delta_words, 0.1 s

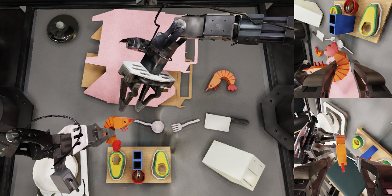R -47 509 104, -53 58 -62, 66 74 13, 46. L -108 560 43, 67 73 12, -73 68 -11, 25. Camera 698, -1 97 24, 100 1 0

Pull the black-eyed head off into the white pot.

R right 2 up 4 near 5 tipaway 1 cw 2 tipleft 1 open 1 L left 3 down 7 tipleft 1 close 25
